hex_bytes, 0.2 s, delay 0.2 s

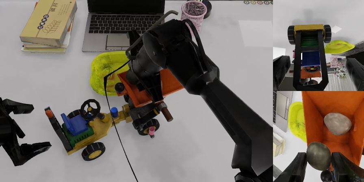R 2 519 402, -23 90 38, 35 44 -83, 38. L -233 576 291, 57 70 44, -51 -12 85, 88. Camera 726, 0 83 56, 100 0 0

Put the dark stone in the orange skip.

7FF7F87F780A800803FFF80D7FC8437FC7F97FB00D
